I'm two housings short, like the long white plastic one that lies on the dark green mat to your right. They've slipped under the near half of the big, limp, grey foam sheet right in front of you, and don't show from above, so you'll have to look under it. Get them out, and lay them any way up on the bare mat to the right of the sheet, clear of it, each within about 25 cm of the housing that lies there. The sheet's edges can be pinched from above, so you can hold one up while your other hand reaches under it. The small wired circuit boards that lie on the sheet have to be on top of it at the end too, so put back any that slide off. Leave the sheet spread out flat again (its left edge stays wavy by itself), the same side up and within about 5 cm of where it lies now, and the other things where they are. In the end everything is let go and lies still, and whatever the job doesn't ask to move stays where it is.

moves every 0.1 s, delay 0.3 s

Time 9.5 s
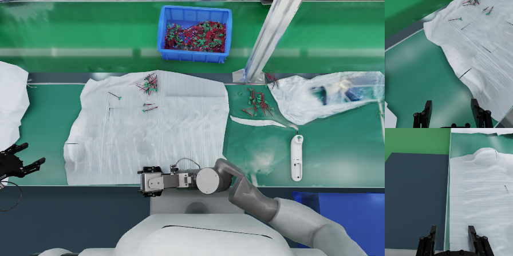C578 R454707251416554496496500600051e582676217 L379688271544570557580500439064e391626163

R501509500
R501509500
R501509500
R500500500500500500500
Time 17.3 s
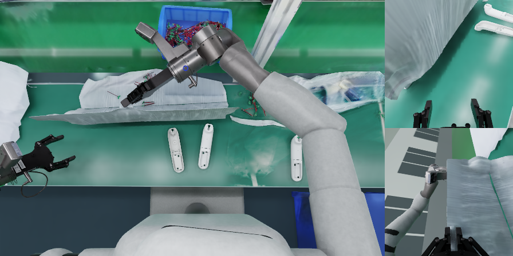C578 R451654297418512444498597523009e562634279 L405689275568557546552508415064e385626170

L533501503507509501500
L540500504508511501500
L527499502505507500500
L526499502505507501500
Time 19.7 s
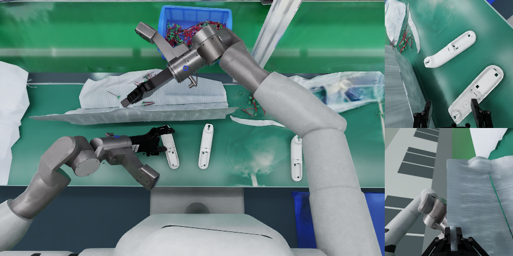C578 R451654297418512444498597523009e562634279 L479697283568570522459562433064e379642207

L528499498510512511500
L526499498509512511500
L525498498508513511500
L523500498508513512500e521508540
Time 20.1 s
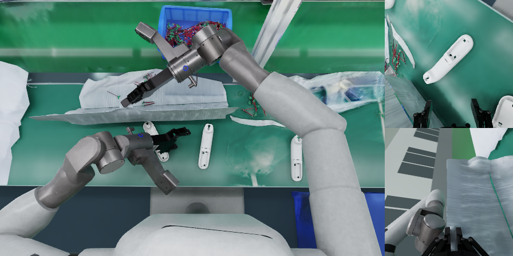C578 R451654297418512444498597523009e562634279 L489698283558578522437560450064e387654216

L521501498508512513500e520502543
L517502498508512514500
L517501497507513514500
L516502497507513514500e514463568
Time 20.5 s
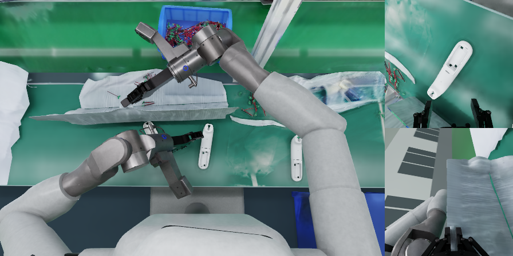C578 R451654297418512444498597523009e562634279 L497699282546586521420551468064e395659230

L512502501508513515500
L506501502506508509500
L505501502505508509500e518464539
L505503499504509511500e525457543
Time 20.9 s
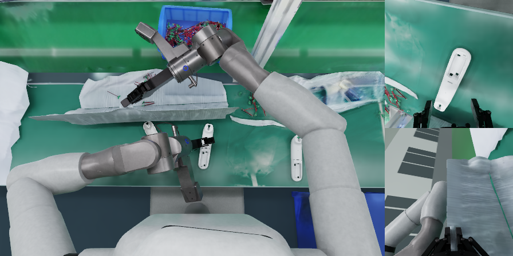C578 R451654297418512444498597523009e562634279 L503701281532592522407535486064e401652251

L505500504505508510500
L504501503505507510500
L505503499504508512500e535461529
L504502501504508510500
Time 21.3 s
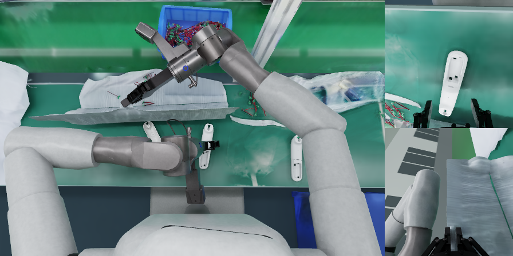C578 R451654297418512444498597523009e562634279 L505702281521595523402522499064e409637268

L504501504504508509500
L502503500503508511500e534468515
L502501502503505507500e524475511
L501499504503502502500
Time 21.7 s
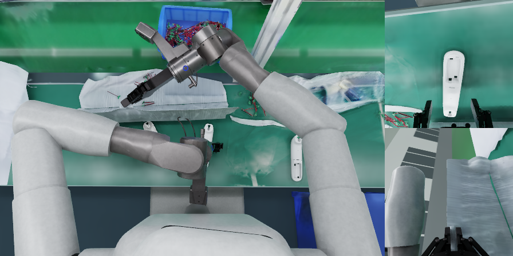C578 R451654297418512444498597523009e562634279 L506703280510596525401508509064e419626278

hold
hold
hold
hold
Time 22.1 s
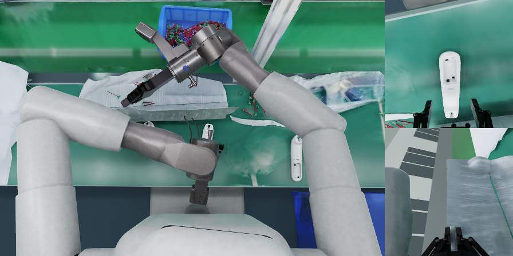C578 R451654297418512444498597523009e562634279 L507704281504596527401500515064e426619281

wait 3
L501503500
L501506500
L500508500e507487503
L500508500e509482504
L499505504
L499506502
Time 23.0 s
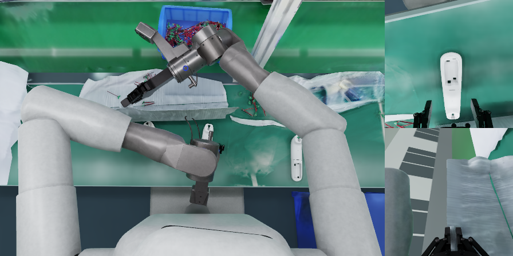C578 R451654297418512444498597523009e562634279 L508705280505596527401500516064e427619281

L499507501e508485502
L499508500e510481502
L498506505
L499506503
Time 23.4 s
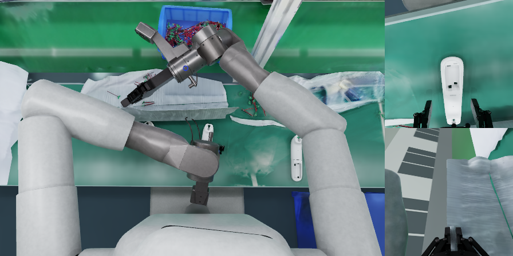C578 R451654297418512444498597523009e562634279 L508707280505596527401500516064e430614283

L500506502e507491501
L500508500e508489501
L498507503
L498507502
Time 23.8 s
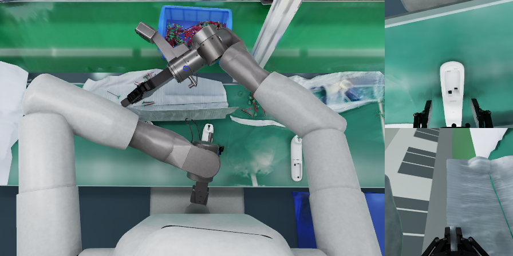C578 R451654297418512444498597523009e562634279 L508710280504596527401500516064e433611283

L500506501
L500500500
L500500500500500500500
hold
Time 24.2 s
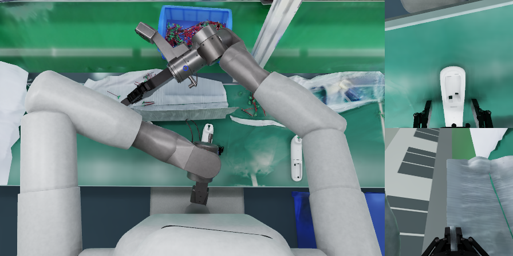C578 R451654297418512444498597523009e562634279 L508712280504596528401500516064e435608284

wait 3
L500500500500500500460
L500500500500500500460
L500500500500500500460
L500500500500500500466
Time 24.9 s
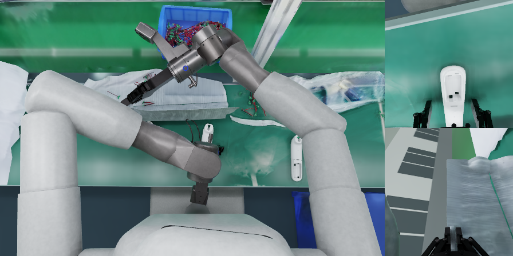C578 R451654297418512444498597523009e562634279 L508712280504596528401500516058e435608284

L500500500500500500467
L500500500500500500467
L500486500
L500472500
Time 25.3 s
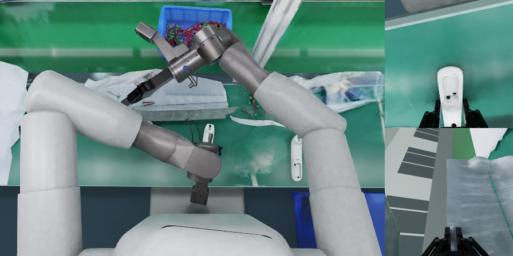C578 R451654297418512444498597523009e562634279 L508712280504596528401500516034e435608284

L502477502
L501491502e501489500
Le502493500
hold
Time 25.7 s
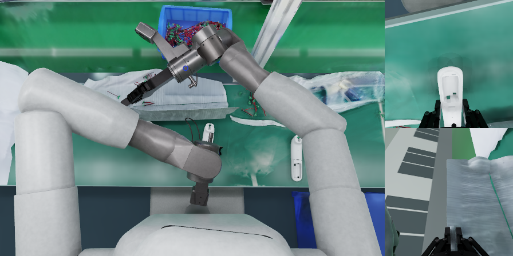C578 R451654297418512444498597523009e562634279 L508706280504596528401500516034e434605283

hold
hold
L508493499500504499490
L515487497500508498490
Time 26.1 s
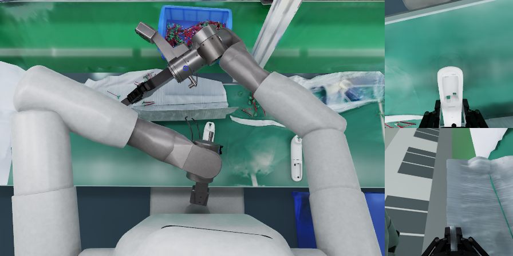C578 R451654297418512444498597523009e562634279 L508705280504596528401500516034e434603283

L525486496501513496490
L530489495502517496490e514487499
L533493496502517497490e518491499
L532496500503517498490
L533500502503517498490
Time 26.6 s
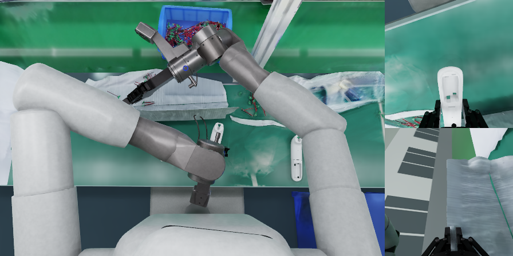C578 R451654297418512444498597523009e562634279 L515701279512596527405503530034e436601283

L533502503503517498490
L532504504503517498490e512516501
L530506504503516499490e510521501
L531509502502516499490
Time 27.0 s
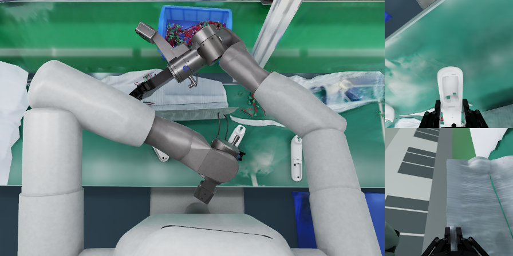C578 R451654297418512444498597523009e562634279 L528700278522594526416505553034e444599283

L531509503502516499490
L517506504502509500490e506517500
L513507504502508500490e501522500
L515508502500509499490
